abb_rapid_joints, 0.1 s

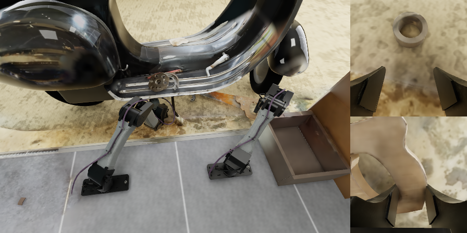R joints -44 154 97 3 -2 -8, 393 -667 56, 43 -39 -82, -61 -79 5, 44. L joints -36 158 79 41 -39 -28, 480 48 52, 87 14 -47, 18 -98 4, 87. Camera -199 -3 1023, 55 -7 -83, -12 -99 0
T_ROB_R: MoveAbsJ [-44.3,154.5,96.7,3.3,-1.6,-7.6], vmax, fine, tool0;
T_ROB_R: g_MoveTo 44.5;
T_ROB_L: MoveAbsJ [-35.9,158.0,79.2,41.4,-38.6,-28.4], vmax, fine, tool0;
T_ROB_L: g_MoveTo 87.0;

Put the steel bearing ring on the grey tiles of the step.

T_ROB_R: MoveAbsJ [-44.8,155.7,97.2,-0.7,-8.1,-13.4], vmax, fine, tool0;
T_ROB_R: g_MoveTo 0.0;
T_ROB_L: MoveAbsJ [-34.0,160.2,80.2,49.5,-36.6,-19.7], vmax, fine, tool0;
